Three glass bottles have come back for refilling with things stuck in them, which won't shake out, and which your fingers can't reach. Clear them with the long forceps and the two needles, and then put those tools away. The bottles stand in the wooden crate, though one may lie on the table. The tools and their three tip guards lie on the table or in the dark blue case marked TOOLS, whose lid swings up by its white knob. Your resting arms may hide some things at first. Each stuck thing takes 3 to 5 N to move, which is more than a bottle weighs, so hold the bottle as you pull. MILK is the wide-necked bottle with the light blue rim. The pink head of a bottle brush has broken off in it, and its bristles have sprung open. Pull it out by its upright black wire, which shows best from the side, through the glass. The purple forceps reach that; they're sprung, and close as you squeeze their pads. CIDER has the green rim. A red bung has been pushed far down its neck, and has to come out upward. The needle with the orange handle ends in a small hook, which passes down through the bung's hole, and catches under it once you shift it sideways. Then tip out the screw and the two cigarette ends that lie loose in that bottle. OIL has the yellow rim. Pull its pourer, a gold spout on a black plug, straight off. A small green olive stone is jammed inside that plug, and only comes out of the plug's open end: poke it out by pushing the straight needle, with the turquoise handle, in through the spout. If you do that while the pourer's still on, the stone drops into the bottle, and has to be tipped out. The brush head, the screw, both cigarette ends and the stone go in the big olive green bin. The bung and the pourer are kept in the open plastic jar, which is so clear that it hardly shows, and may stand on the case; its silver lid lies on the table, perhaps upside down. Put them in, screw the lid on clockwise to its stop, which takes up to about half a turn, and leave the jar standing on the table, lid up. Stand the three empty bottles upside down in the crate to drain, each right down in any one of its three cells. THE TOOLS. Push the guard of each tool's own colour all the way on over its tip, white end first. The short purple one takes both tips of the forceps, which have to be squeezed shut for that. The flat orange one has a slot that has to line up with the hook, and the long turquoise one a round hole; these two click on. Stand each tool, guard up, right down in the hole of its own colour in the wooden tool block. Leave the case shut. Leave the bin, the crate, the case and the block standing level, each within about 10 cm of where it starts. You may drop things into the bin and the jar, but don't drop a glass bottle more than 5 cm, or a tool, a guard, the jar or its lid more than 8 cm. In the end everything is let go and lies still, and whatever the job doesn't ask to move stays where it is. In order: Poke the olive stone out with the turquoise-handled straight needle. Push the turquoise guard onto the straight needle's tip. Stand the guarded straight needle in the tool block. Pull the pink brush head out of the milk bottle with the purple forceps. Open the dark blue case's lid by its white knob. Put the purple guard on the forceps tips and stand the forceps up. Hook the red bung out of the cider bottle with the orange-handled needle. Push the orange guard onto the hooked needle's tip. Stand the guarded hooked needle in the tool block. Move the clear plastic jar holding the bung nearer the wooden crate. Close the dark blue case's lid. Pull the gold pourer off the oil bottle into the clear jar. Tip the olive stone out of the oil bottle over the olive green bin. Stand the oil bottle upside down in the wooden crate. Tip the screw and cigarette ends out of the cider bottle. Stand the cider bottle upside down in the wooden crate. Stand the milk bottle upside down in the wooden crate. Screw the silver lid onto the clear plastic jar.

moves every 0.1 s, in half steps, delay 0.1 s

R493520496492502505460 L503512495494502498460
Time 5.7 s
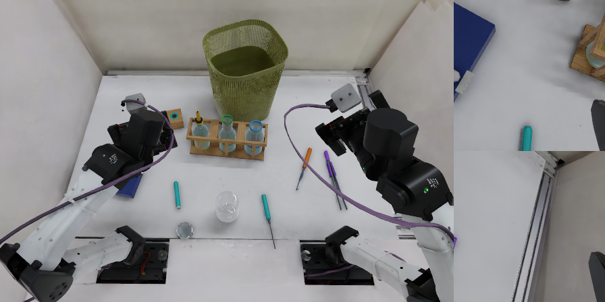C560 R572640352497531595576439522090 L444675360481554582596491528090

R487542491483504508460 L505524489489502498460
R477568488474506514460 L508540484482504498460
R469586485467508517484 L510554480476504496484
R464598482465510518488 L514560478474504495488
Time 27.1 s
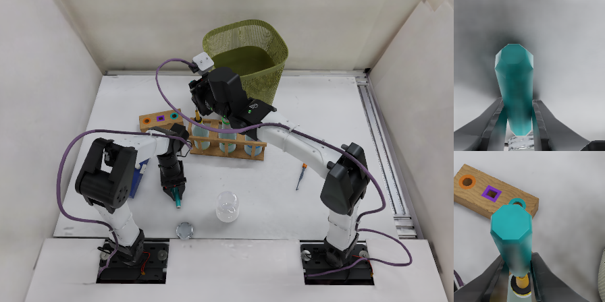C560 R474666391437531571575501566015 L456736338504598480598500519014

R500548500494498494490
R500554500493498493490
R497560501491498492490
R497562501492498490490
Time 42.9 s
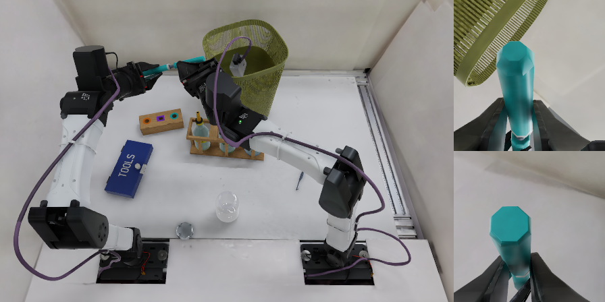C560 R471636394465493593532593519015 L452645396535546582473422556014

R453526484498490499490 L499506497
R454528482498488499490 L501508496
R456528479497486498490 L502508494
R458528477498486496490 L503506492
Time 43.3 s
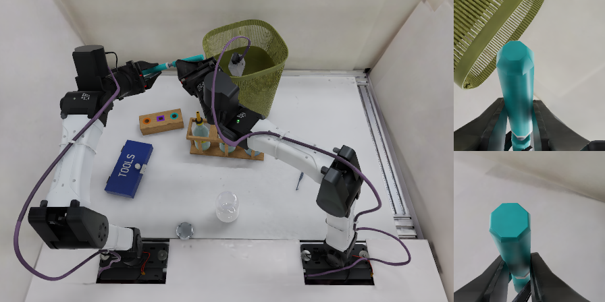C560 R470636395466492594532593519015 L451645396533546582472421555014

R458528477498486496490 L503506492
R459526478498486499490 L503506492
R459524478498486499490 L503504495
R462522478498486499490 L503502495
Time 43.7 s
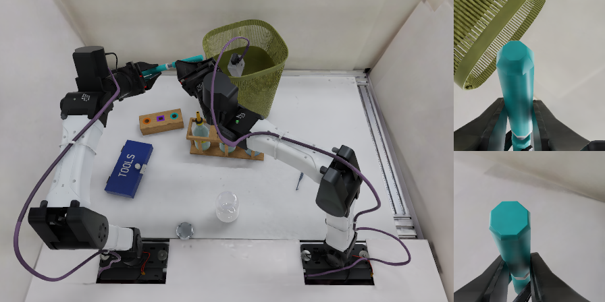C560 R470637395467493594532593519014 L451646396533546582472422556014

R462522478498486499490 L503500495
R462522478498486499490 L503500495
R462522478498486499490 L503500495
R463522476498486496490 L503500495
R463522476498486496490 L503502495
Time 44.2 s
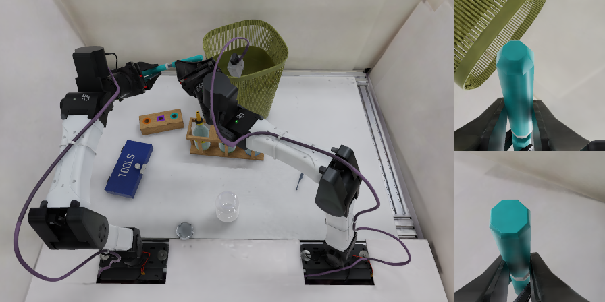C560 R469637395467492594532593519014 L451645396533546582472422555014

R465522477498486496490 L503500495
R465520477498486496490 L505502496
R466520478498486496490 L505502496
R466520478498486496490 L505502496
R475516484498490499490 L494504501
R472514484498490499490 L495500504
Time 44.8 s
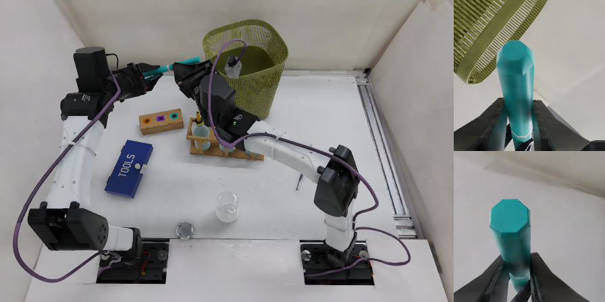C560 R468638394465493594532593519014 L452646395535546581472422556014

R469516485498490499490 L495500504
R471516486498490499490 L496500502
R474512485498490499490 L499496504
R477510485498490499490 L502494504
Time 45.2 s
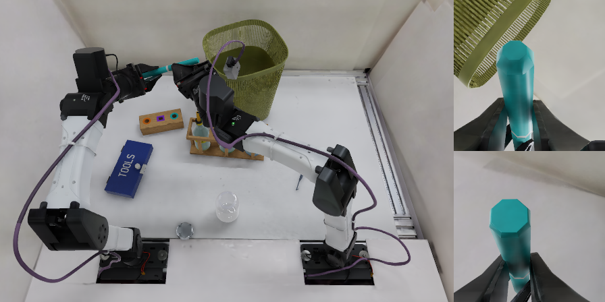C560 R467639394465493593532593519014 L451647395534548581472423557014

R477508485498490499490 L503492502
R478508483498490499490 L503492502
R478508483498490499490 L503492502
R478508483498490499490 L503492502
R478508483498490499490 L503492502
R472510484498490499490 L503492502
R468510484498490499490 L503492502
R469512485498490499490 L503492502
R472510484498490499490 L506492502
R476510482499490497490 L509492501
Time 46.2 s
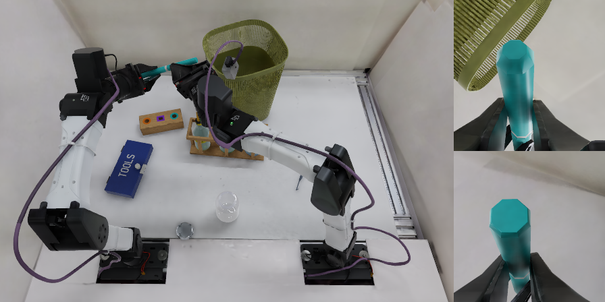C560 R466639395465492593532593519014 L450647395533548581471423557014

R476510482499490497490 L509492501
R476510482499490497490 L509492501
R476510482499490497490 L511492502
R476510482499490497490 L511492502
R476512482499490497490 L511492502
R476510482499490497490 L509492501
R476512482499490497490 L509492501
R476512482498490496490 L511492502
R476510482499490497490 L511492502
R476510482499490497490 L509492501
R482510488499492497490 L506494502
R487508491499492497490 L503494502
R491506496499492497490 L501496503
R491506496499492497490 L501496503
R494504498499492497490 L499496502
R499502502499492497490 L499498502
R502500501499492497490 L499496502
R503500502498492499490 L499496502504504501527
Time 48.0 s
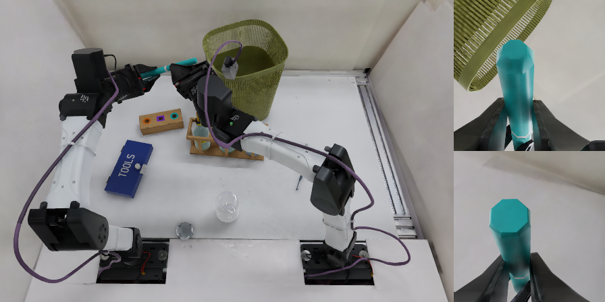C560 R465639394464493593532593520014 L450647395533548581471423557014

R503500502498494499490 L501496503504504501527
R505500503 L502496504504504501524
R524496518497506501490 L493500507
R540490531499514502490 L488504507501496506500
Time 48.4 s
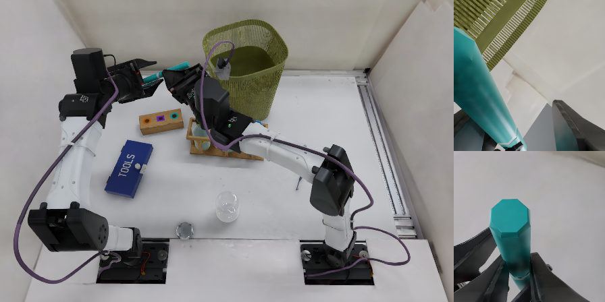C560 R460641390454494589532592522014 L452646394537546581471423557040

R541488532501516503490 L487504508501494506500
R537488527501514503490 L487504508501494506500
R532486521501512503490 L487504508501494506500
R523486512501510503490 L488506507499494504500
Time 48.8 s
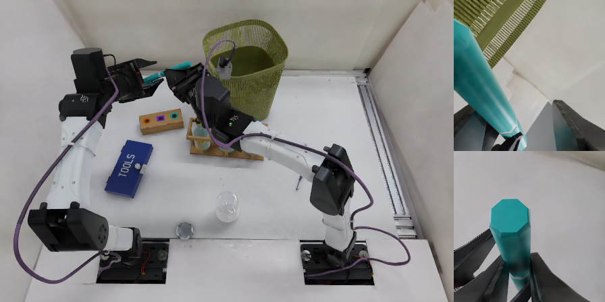C560 R463641393457495590533592521014 L451646395536546581472422556040

R515486503501506503490 L490506505
R508484495 L493506503
R504484493 L496504502498500499500
R503484492 L500504500499504497500
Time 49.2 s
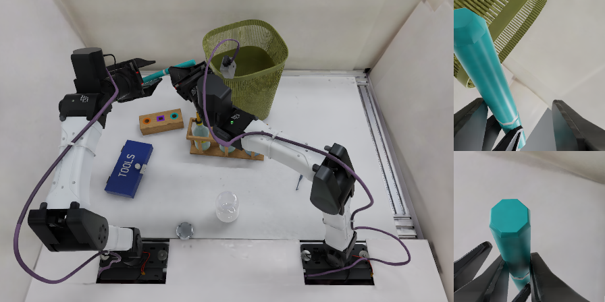C560 R464642395460496592533592519014 L450646395534546582472422556040

R502484494 L503502499502510494500
R503484495 L504502498504516491500
R502488497 L504502498504520486500
R501492498 L505500496506524483500
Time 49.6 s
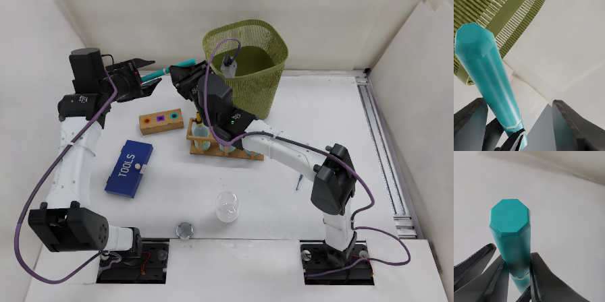C560 R465640394460495592533593519014 L450646395537544581472422555040

L509498497506526483500
L512498496506526483500
L514498497505522489500
L514500497503516492500
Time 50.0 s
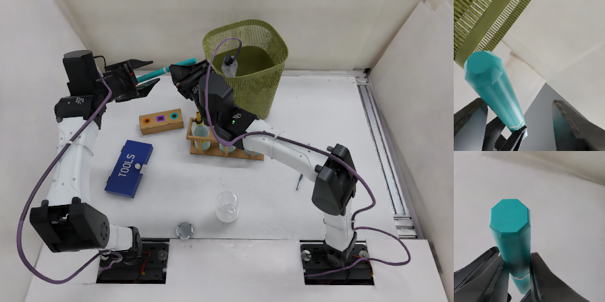C560 R465639394461494592532593520014 L450646395547539579472422555040

L511500498502512494500
L507502500499508494500
L504504501499506494500
L502508501
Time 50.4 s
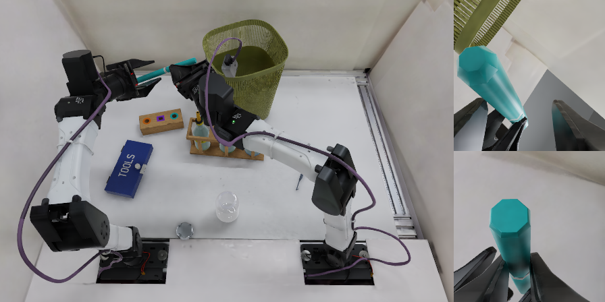C560 R465639394461494592532593520014 L451645394551537578473421555040

L502506501
hold
hold
hold
